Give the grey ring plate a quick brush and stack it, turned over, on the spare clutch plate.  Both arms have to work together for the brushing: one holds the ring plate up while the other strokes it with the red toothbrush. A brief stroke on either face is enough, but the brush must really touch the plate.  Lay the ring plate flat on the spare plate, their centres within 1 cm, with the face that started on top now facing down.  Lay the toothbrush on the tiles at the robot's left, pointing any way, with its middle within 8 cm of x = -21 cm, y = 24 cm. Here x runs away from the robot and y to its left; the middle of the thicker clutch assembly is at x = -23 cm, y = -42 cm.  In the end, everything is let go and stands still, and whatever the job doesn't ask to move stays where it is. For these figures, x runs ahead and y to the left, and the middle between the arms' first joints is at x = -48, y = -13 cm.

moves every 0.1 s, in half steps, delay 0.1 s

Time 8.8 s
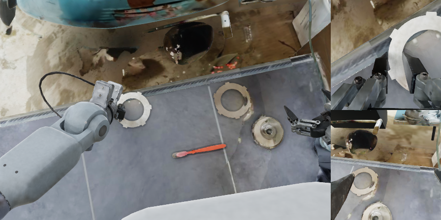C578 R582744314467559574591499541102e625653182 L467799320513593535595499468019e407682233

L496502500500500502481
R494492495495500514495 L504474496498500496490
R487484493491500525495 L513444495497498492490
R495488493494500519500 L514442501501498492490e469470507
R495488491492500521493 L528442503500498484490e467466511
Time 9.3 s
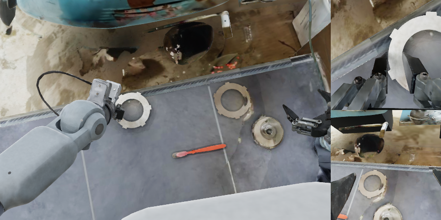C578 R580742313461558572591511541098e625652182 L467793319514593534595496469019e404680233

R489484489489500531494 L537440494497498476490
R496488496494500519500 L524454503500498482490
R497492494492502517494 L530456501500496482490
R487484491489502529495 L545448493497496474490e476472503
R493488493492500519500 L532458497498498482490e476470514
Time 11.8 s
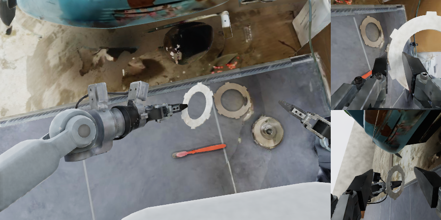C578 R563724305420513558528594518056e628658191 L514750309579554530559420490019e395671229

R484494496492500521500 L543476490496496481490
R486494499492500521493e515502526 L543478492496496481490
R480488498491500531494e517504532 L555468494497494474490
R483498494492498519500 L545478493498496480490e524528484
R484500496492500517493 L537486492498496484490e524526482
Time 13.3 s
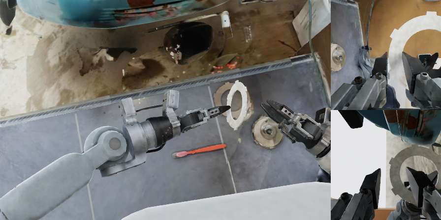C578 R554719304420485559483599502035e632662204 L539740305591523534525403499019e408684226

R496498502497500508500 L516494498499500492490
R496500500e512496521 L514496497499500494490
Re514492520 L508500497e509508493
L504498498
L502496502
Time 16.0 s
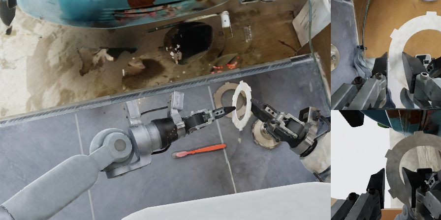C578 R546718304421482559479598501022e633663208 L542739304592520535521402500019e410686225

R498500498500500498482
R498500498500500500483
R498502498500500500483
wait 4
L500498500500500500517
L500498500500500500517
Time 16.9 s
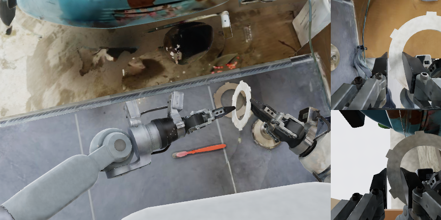C578 R546718304421482559479598501019e634663208 L542739304592520535521402500019e410686225

L500500500500500500516
L498504500500500500506
hold
L498504500
L498504500
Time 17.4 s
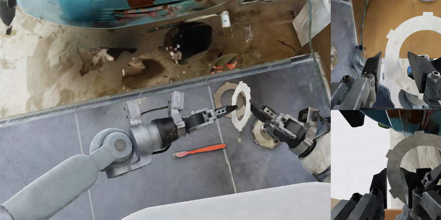C578 R545718304421482559479598501019e633663208 L542738304592519535520402499035e409685225

L498504500
L472502499507506509500
L446500498514514516500
L434502501520518520500
L443504502522520522500
L457516491522522522500
L459522490524522523500
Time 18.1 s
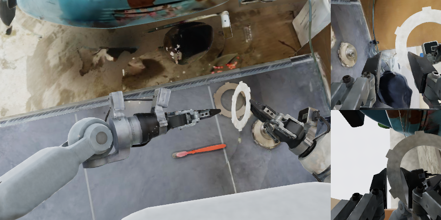C578 R545718304421482559479598501019e633663208 L531740303593528525533407482035e402679228

L467534485522522522500
L471542485522522522500
L482546484522522522500
L486550484522522524500
L494550485522522524500
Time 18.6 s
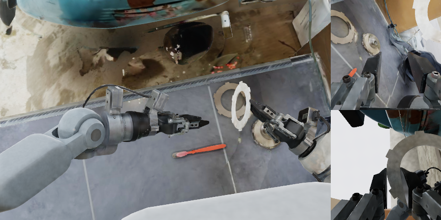C578 R545718304421482559479598501019e633663208 L525749298590542513544421456035e399674233

L499548486522522522500
L506546485520522522500
L505548486522520522500
L507546489522522522500
L510546485522522522500
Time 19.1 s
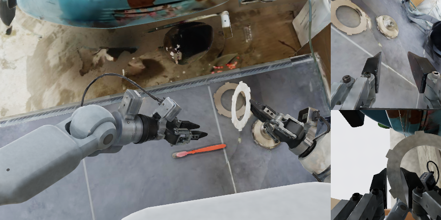C578 R545718304421482559479598501019e633663208 L526761293581558506547442434035e401675240

L511546489522522522500
L512546485522522522500
L513546489522522522500
L513546489522522522500
L515546492522522522500
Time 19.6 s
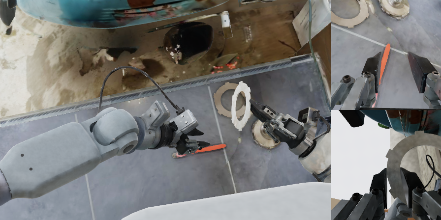C578 R545718304421482559479598501019e633663208 L529773290569572504541466415035e407677247

L513548491522522522500
L506528497513514513500
L506526497511512511500
L502530502514512516500
L511530495513512513500
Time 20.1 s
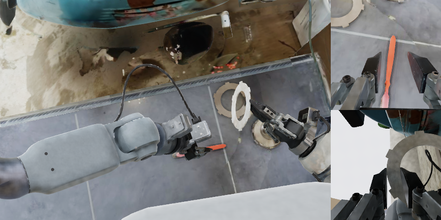C578 R545718304421482559479598501019e633663208 L532782288558581506531485406035e413679253

L504516498507508507500
L498516504507506509505e511494525
L499518508507506509505e515494528
L506516503507508509500
L500518504507508509500
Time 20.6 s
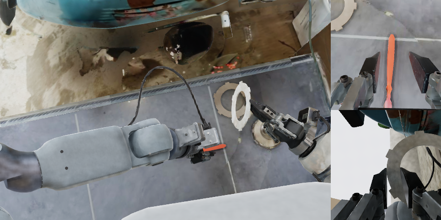C578 R545718304421482559479598501019e633663208 L535786287553585508525493403039e418680257

L500516504507506507500
L499516506507506507500
L500512504505504507500e514492524
L500506504e508490521
L495502508
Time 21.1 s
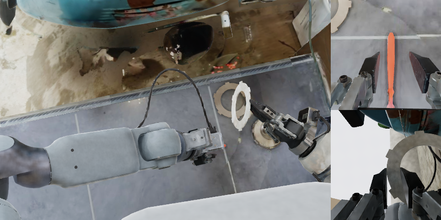C578 R545718304421482559479598501019e633663208 L536789286549587509520499402039e421680260

L493502505
L495502506
L497502506
L495502506
L498502504
L498500504
L498500504
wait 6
L500530500500500500495
L504560500500500500495
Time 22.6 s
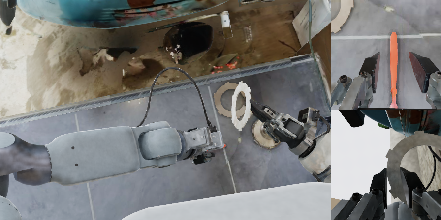C578 R545718304421482559479598501019e633663208 L535789287548587510520499402039e421679262

L501556494500500502495
L497534490
L500512496500500500492
L502504496500500500495
L503502494498502500492
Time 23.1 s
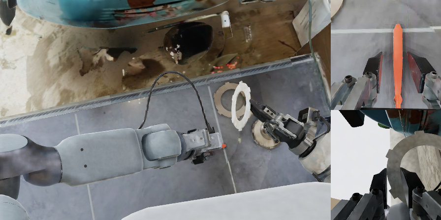C578 R545718304421482559479598501019e633663208 L535798288548587510521500402031e426682261

L505500494498502500492
L502500496500500500492
L502498500500500498492
L502500498500500498492
L502500496500500500492
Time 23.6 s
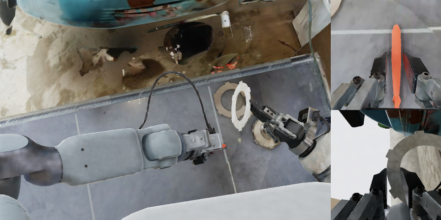C578 R545718304421482559479598501019e633663208 L536798288549587510520500402020e426682261

L498500498500500500492
L500500498500500500493
L500500498500500500494
L500500496500500500495
L500500496500500500495
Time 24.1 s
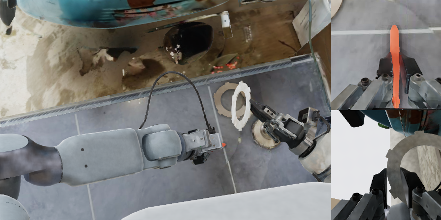C578 R545718304421482559479598501019e633663208 L536798288549587510520500402010e426682261

L500500496500500500495
L500500496498500500495
L494460503496498496506
L487420511497496490500
L487402529496488477500
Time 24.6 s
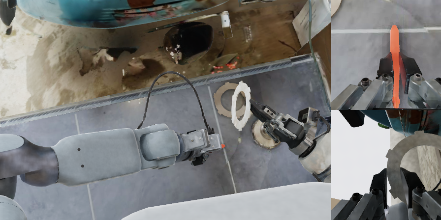C578 R545718304421482559479598501019e633663208 L534794287550586509521498402009e423680261

L493408529491484469500
L489420529489484467500
L488422537491482467500
L488422539491482467500
L488424537489482467500
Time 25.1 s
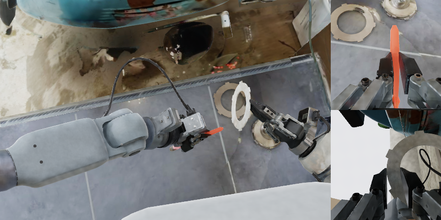C578 R545718304421482559479598501019e633663208 L532775294568573511531485406010e408673256

L488428535489482467500
L488428537489482467500
L486430537489482467500e480502458
L486432541491482467500e484506458
L485434543489482467500
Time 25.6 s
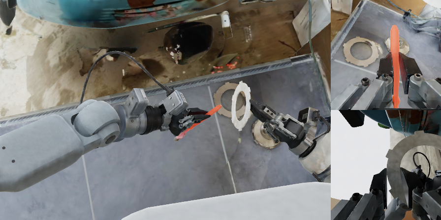C578 R545718304421482559479598501019e633663208 L529754305586548518538464415010e401671247

L485434543489482467500
L485434545491482469500
L487436543489482469500
L491434543489482467500
L491436543489482467500e509522471
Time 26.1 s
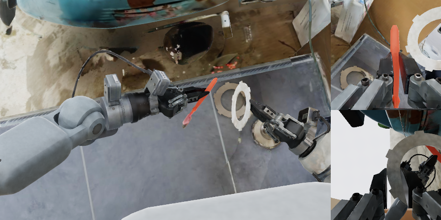C578 R545718304421482559479598501019e633663208 L527736316593523528537445425010e399672241

L495436544489482469500e515526471
L499434546489482467500
L505432545491482467500
L507436545491482467500
L519436544489484467500
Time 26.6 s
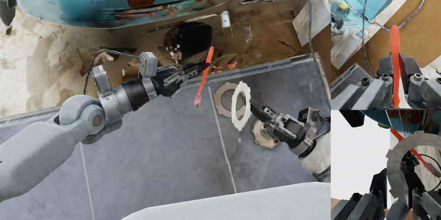C578 R545718304421482559479598501019e633663208 L526719328591500542529428437010e403677237

L525440545489482467500
L529460529493486475500e543538488
L529486511495492485500
L521498508497496492500
L515498508499496494500
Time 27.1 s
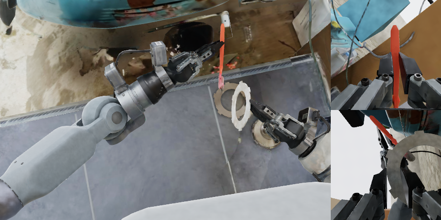C578 R545718304421482559479598501019e633663208 L533708335584484552519419444010e411685235

L513496507499496494500
L514496503497496494500
L514496505497496494500
L514496505499498494500
L512496505
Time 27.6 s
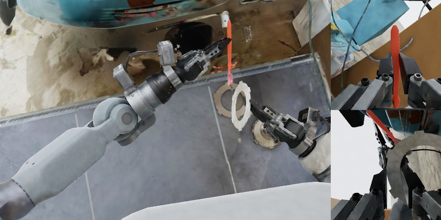C578 R545718304421482559479598501019e633663208 L536707336582481555517417446010e415687236

L504500502
hold
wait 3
L516502500
L534506500
L528524501
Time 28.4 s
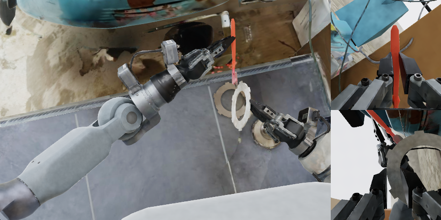C578 R545718304421482559479598501019e633663208 L539707337581480555516417446010e418689236

L510542505
L496556502
L495554493
L496550479e516512480
L499548470e513512473
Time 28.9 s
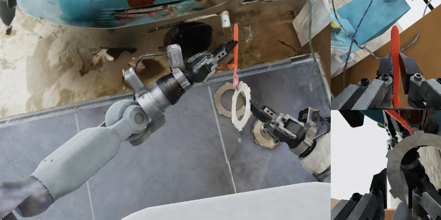C578 R545718304421483559479598501019e633663208 L541716337581479555516418446010e423691237

L505514492
L510482517
L514456522
L516446518
L516448504
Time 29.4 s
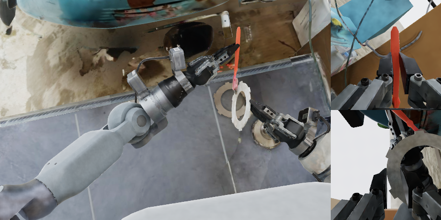C578 R545718304421483559479598501019e633663208 L543717337581481555516417447010e425692236

L513450495
L507468495
L502486496
hold
hold
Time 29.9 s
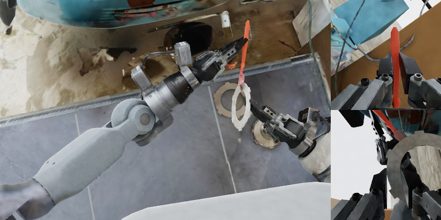C578 R545718304421483559479598501019e634662209 L545709337581480555516417446010e422691236

R508512503499500490490 L468504495499500508500
R515522506500498480490 L441506492498500516500
R519528508501498474490 L423506490500500520500
R512516505502500482490 L456496493501500512500
R504520504502500484490 L461502490501502512500
R501530508500498480490 L452512483500502516500
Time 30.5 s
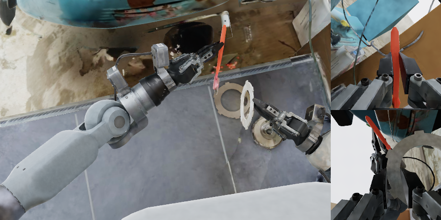C578 R548723306419494559494600501019e637658210 L532711335583490555526419447010e411685232

R503534510501498476490 L429524483500500520500e451468467
R501518508502498484490 L459512486501502512500e472482475
R499520506502498484490 L461514484499502510500
R499530510500500478490 L450522481498502516500
R499532512501500474490 L432532477500500520500
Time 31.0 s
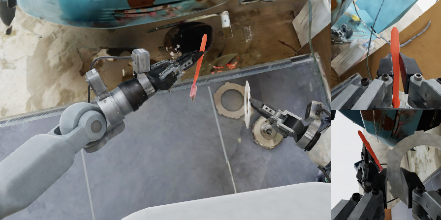C578 R548730308419508558511599502019e638657211 L520716331584502554536423447010e402679227

R497518506502498484490 L459518484501500512500
R497518506502498484490 L464520482499500512500
R497530510500500478490 L452526479498502516500
R495530514501498476490 L436536475498502520500
R495516510501498486490 L462524482499500512500e484482478
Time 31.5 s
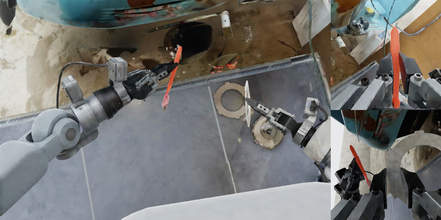C578 R548738310421523557530595502019e639655212 L506723327583514554547429447010e394671223

R495518510502498484490 L466524480499500512500e486484476
R493530507500500478490 L454530475498502516500
R493530511503498476490e496508500 L436536475498502520500
R493516507501498486490 L459522486499500512500
R495518510501500486490 L464524482499500512500
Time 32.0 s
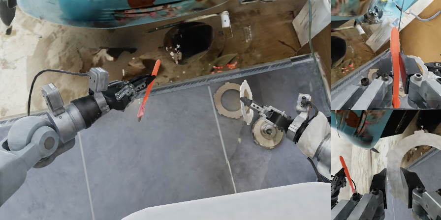C578 R546744312425536556545589504019e639656213 L494731322581526553555436447010e388664218

R495526512500500480490 L456532477500502516500
R491530513501500476490 L438542473500500520500
R491516509502498484490 L462528480499500514500
R491516507501498486490 L464530478497500514500
R495528510502498480490 L456532475498502516500e492484481
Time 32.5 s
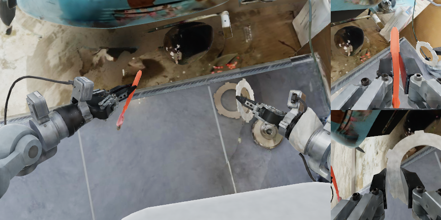C578 R545750314432547556559580504019e638658215 L483737318577537553563443447010e385658215

R491532511503500476490 L441544470498502520500e490480477
R491518507501500486490 L460528482499500512500
R491516507499500486490 L459528484499500512500
R495528510500498478490 L452536479498500516500
R489530511503498476490 L438546473498500520500
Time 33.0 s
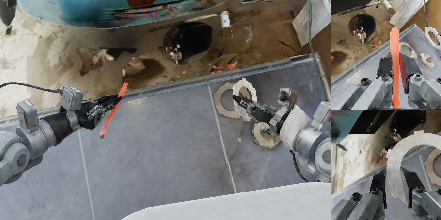C578 R545757316441558556573569505019e637661216 L472745312572547551569452447010e383654212

R491518507501500486490 L462532478499500514500
R491518505499500486490 L462532478499500514500
R493528507500498478490 L454538475498502516500
R487530511500498478490 L445546470498502520500
R491518507501498486490 L460532480499500514500
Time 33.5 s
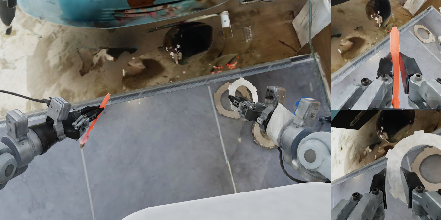C578 R543764318452567556584554507019e633667218 L460754307565557551575463446010e381649210

R493520507502498484490 L464532478497500512500
R497530508500500478490 L454540475498500516500
R489532509500500478490 L441550468498500520500
R491520507501500486490 L462534476497500512500
R495522506500498484490 L462534478497500512500
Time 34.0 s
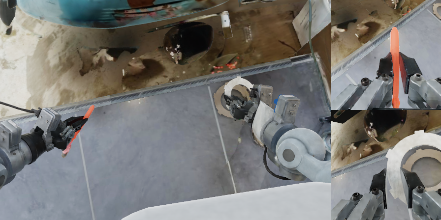C578 R541770320463574556591540508019e628674221 L449763302556566550580473446010e380647209

R499532508500498478490 L452542475498500518500
R491534509501500476490e459540508 L441552468498500522500e503502486
R494524503500500484490e470528503 L464534476499500512500e503504486
R493522505499500486490 L466534482499500512500
R501530508502498478490 L460542482498502516500
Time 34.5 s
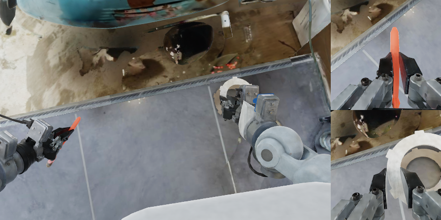C578 R540776321475579556597524509019e621681223 L439772297547573549582483446010e380646207

R493532507502498478490 L452550475498500518500
R496526504500500484490 L466538476499500512500
R500522504499500488490 L480534480497500510500
R500522504501500488490 L481534486499500510500
R500522502501500490490 L485532486499500508500
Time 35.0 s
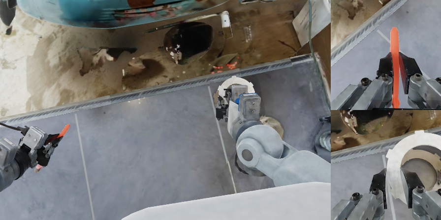C578 R540782323486581557599511510019e615686225 L430780294539578548583492445010e381648207

R500520500499500492490 L487528487499500508500
R504516502499500492490 L489522491497500506500
R500512502501500494490 L493520489498500504500
R500510502501500494490 L493516491
R502510500 L495514493500500504500
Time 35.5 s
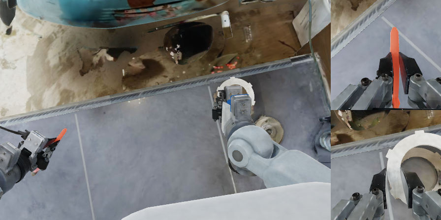C578 R539786323491582557599504510019e611689227 L427786292534581548584497445010e382650207

R502508502501500494490 L495516493
R502510502 L497516492500500504500
R498508502 L497512492
R502504500 L501506492
L503506494
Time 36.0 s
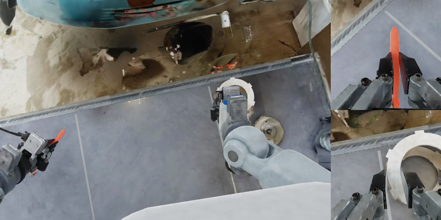C578 R539788323494582557600501510019e609690227 L425788291531582548584500445010e382651207

L503504494
L502504496
L502504496
L502504496
L504502496
L504502496
L502502496
L502502496
L502502496
L502502496
L502502496
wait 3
